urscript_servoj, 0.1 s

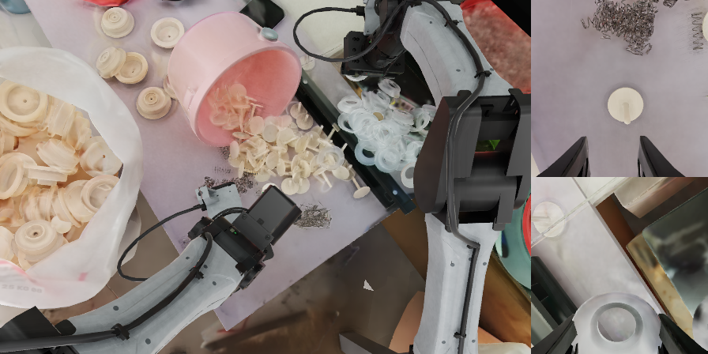R joints -4 148 124 -54 -9 4, 542 -240 86, 22 15 -96, -9 -98 -17, 49. L joints -47 107 54 -31 -12 -61, 238 20 77, 21 7 -98, 24 -97 -1, 32. Camera 154 -26 775, 27 -2 -96, -10 -99 0
servoj([-0.0697, 2.5753, 2.1568, -0.9443, -0.1611, 0.0612]) # right
rq_move(128) # right
servoj([-0.8265, 1.8698, 0.9423, -0.5491, -0.2032, -1.0657]) # left
rq_move(172) # left

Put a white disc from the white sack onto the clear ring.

servoj([-0.0489, 2.3945, 2.0003, -0.9140, -0.1490, 0.0816]) # right
rq_move(154) # right
servoj([-0.7830, 1.7603, 1.0029, -0.6817, -0.2023, -1.0637]) # left
rq_move(171) # left
